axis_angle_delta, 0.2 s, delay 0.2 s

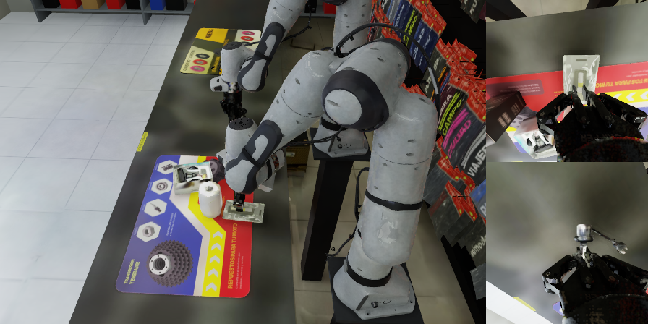R 409 -380 59, 0 0 -100, -78 62 0, 16. L 354 79 52, 1 0 -100, 10 100 0, 20. Camera 305 888 993, 4 -74 -68, -100 -5 0

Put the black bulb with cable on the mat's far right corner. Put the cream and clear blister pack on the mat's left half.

right position: 0.0 0.1 0.4; rotation: -0.46 0.88 0.06 0.2; gripper: 0.0
left position: -0.3 0.0 0.5; rotation: -0.15 0.97 -0.21 0.3; gripper: 0.0
